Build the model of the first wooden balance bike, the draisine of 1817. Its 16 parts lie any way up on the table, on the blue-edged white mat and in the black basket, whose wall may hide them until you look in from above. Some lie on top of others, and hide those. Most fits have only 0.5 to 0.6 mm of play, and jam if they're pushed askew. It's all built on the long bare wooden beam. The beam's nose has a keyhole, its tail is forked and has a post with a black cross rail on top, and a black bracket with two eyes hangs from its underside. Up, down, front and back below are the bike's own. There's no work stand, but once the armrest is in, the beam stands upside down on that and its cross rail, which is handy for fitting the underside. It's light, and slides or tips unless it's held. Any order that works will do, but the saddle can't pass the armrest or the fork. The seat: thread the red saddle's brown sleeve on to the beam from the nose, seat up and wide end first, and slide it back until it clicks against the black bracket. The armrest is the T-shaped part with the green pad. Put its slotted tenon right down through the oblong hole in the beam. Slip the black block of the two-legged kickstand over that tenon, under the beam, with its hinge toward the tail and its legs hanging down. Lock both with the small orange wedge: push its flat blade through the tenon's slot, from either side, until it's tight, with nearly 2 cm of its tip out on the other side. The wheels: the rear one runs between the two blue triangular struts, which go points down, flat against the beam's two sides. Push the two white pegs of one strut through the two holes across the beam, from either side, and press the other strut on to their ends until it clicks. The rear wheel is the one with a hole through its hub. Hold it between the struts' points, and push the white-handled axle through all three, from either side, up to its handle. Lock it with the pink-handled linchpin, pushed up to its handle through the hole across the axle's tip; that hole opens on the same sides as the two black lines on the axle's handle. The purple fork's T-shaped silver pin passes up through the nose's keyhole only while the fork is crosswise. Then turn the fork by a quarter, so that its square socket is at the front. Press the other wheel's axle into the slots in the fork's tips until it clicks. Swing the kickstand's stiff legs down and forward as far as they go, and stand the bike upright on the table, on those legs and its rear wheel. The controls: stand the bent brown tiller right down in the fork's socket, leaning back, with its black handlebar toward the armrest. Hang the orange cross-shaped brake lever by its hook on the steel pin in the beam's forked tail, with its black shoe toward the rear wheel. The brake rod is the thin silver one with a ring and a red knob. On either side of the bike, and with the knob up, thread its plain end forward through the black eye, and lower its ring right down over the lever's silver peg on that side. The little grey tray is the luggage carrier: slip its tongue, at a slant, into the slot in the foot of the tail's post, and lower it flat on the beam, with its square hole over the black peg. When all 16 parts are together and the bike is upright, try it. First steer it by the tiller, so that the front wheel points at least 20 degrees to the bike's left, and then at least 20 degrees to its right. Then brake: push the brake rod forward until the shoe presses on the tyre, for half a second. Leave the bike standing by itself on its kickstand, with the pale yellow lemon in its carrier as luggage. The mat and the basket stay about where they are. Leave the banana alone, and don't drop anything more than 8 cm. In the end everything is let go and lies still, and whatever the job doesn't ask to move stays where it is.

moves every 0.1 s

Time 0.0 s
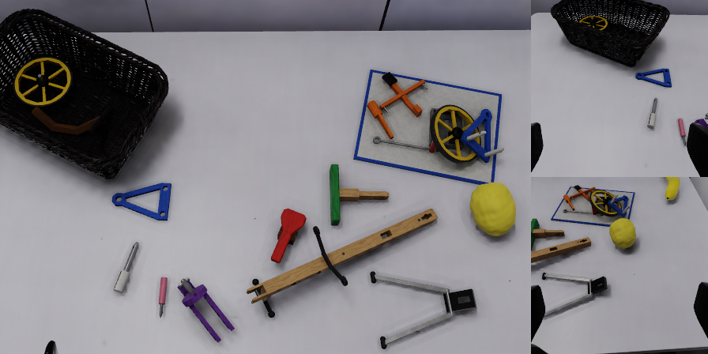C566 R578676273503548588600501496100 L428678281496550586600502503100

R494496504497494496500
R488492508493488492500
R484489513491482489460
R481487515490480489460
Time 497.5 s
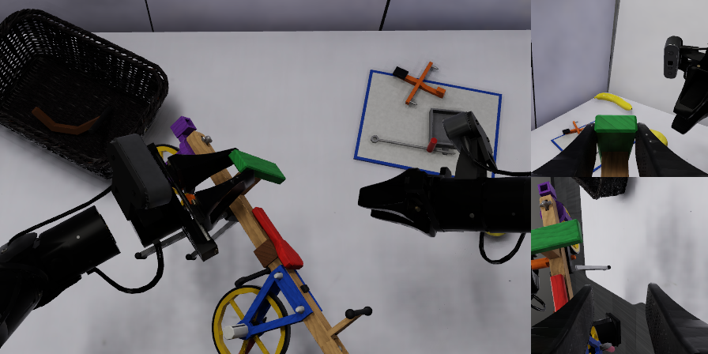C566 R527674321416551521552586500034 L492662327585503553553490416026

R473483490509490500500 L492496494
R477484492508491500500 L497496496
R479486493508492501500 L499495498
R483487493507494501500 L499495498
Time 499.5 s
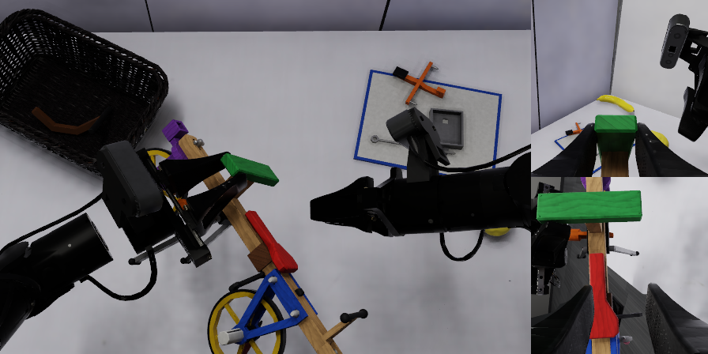C566 R513666316413548512549585520034 L491661325584502554554491416026

hold
hold
hold
hold
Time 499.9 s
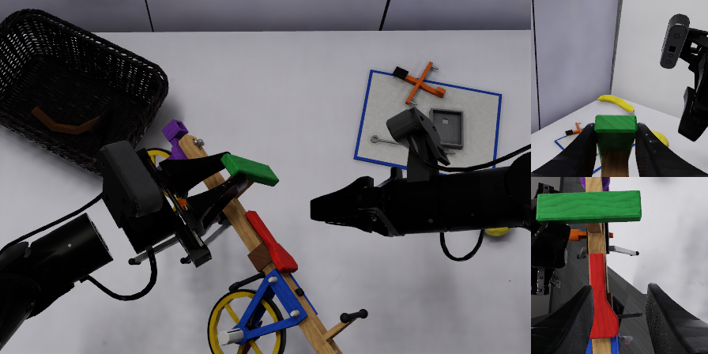C566 R513666316413548512549585519034 L491661325584502554554491416026

R489503496500497500500
R477504492499494500500
R470505490499492500500
R470507492498493500500
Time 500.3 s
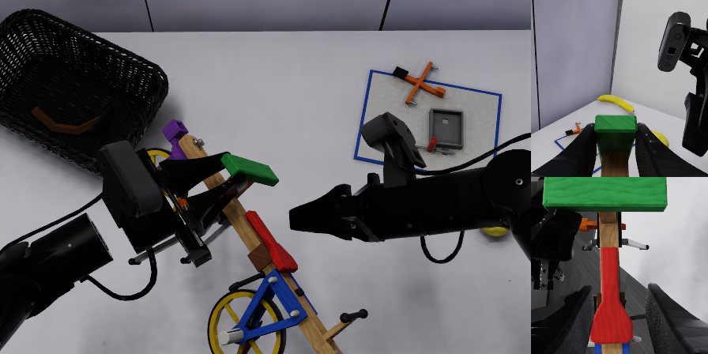C566 R507667313413548506548584524034 L491661325584502554554491416026

R477507495498495500500
R481508499498497500500
R484508501
R485509502
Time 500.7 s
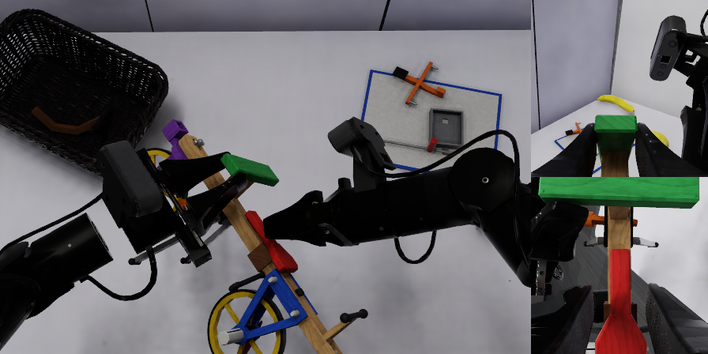C566 R501668312413549501548584526034 L491661325584502554554491416026

R487508502
R490507502
R491506502
R491506502
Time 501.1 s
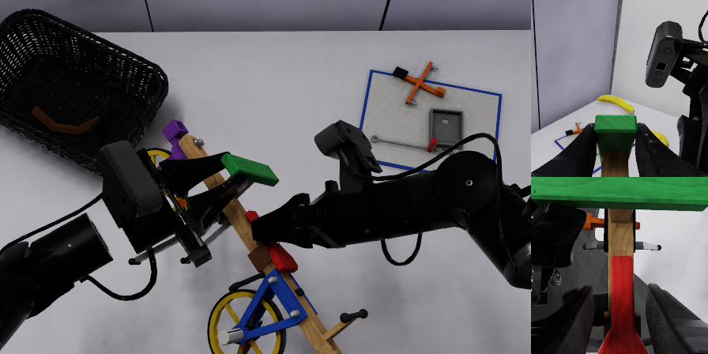C566 R498670312413549502548584526034 L491661325584502554554491416026

R491507502
R491506502
R494505503
R496504503
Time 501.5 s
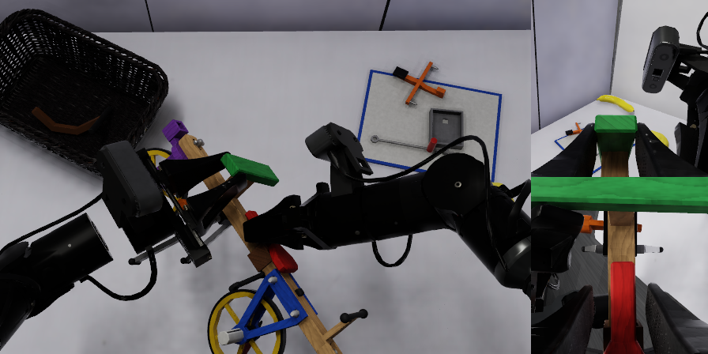C566 R496671312413549502548584525034 L491661325584502554554491416026

R497503503
R498503502
R498503502
R499503501
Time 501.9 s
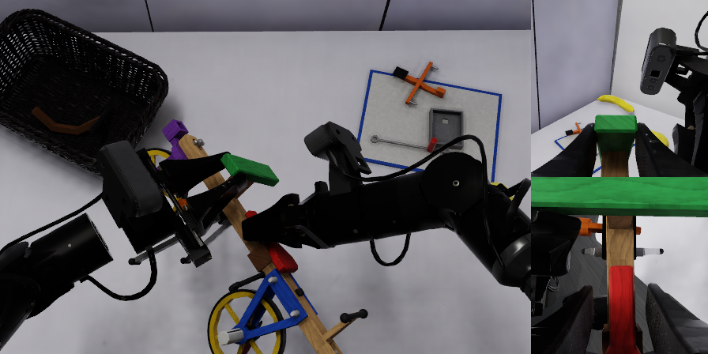C566 R495671312413549502547585524034 L491661325584502554554491416026

R499502501
hold
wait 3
R498501500
R495503500
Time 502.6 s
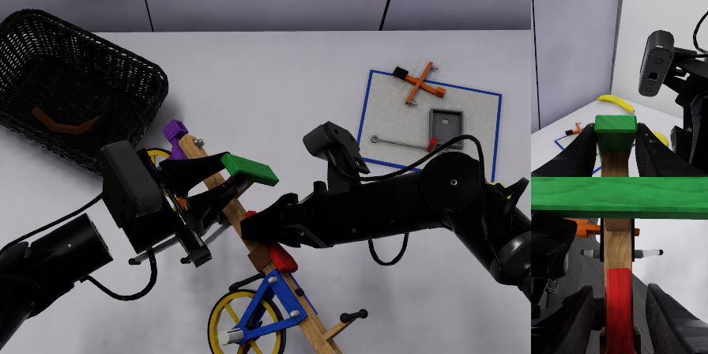C566 R495672313413548501547585524034 L491661325584502554554491416026

R495503500
R494503500
R494503500
R495502500
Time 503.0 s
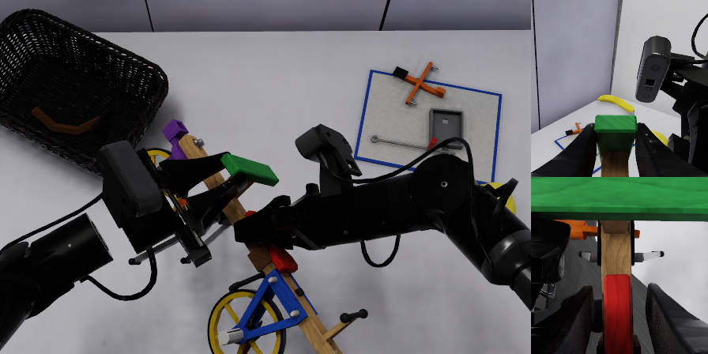C566 R493673312413549501547585524034 L491661325584502554554491416026

R497500501500500500467
R499499501500500500467
R500499501500500500481
R500500501500500500481
R500500501500500500481
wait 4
R500500500500500500514
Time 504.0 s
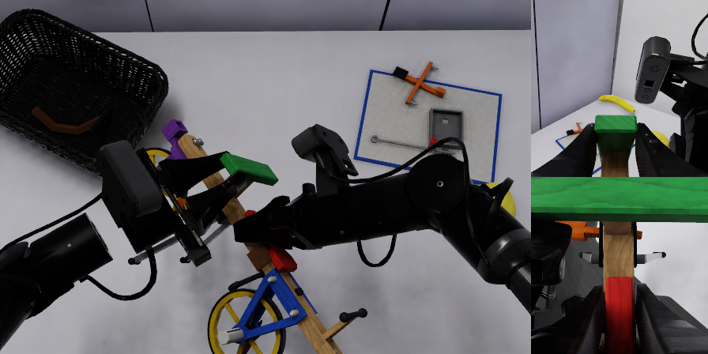C566 R492673313412548501547585524021 L490661326584502554554491416026

R500500500500500500508
R500500500500500500506
hold
hold
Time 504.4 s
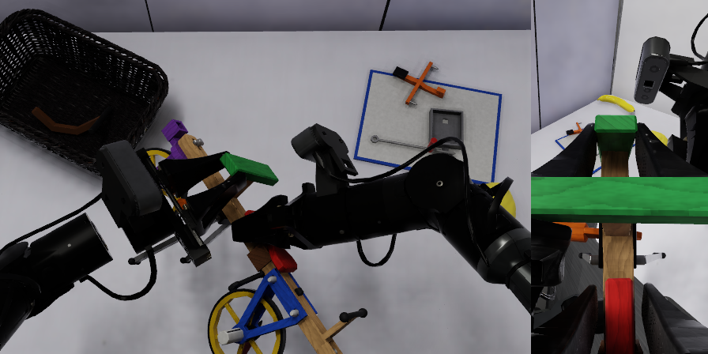C566 R492673313412548501547585524029 L490661326584502554554491416026

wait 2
R500500501
R499501503
R498500504
R498500504501500499500
R499500503501501499472
